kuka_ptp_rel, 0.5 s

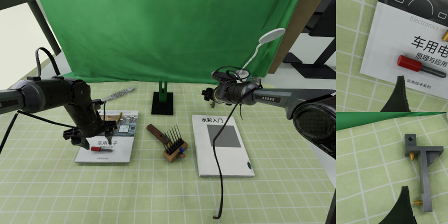R joints 21 122 -83 -57 28 81, 528 -196 62, 68 -17 -71, -26 -97 -1, 64. L joints -11 91 -57 3 60 -31, 271 256 72, -3 1 -100, 33 -95 -2, 63. Camera 13 38 515, 67 -2 -74, 1 -100 4

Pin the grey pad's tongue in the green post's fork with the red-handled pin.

R: PTP_REL {A1 0.02, A2 0.03, A3 0.10, A4 -0.03, A5 -0.03, A6 0.07}
R: GRIP(63.6)
L: PTP_REL {A1 3.01, A2 -0.37, A3 -0.19, A4 -1.89, A5 0.73, A6 23.91}
L: GRIP(63.7)
